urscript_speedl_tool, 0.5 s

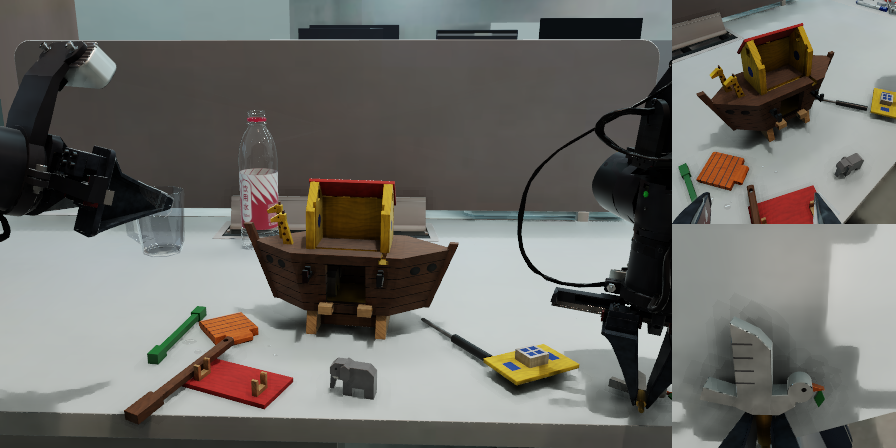R 276 289 485, -3 100 1, 90 3 -43, 7. L -161 107 484, 65 32 69, 72 2 -69, 50. Camera 306, 0 26 96, 100 0 0

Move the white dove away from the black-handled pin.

speedl(in_tool([0.000, -0.001, 0.005, 0.00, 0.00, 0.00]), a=5) # right
rq_move(255) # right
speedl(in_tool([0.000, 0.000, 0.000, 0.00, 0.00, 0.00]), a=5) # left
rq_move(111) # left
